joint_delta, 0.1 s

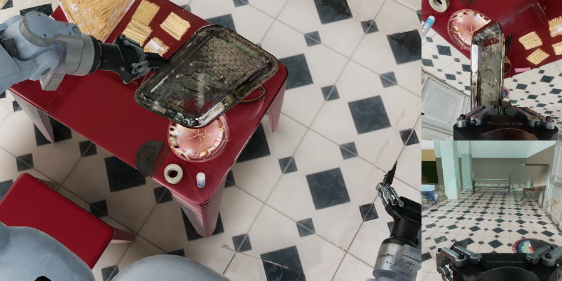R joints -73 82 33 116 6 -25 -6, 547 -221 158, 96 11 -24, 12 -99 2, 103. L joints 67 36 -1 -112 81 7 -28, 450 329 240, 55 -50 -67, 63 78 -7, 7. Camera 122 26 1210, 23 14 -96, 52 -85 0

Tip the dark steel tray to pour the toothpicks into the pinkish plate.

L535511453542427406482493
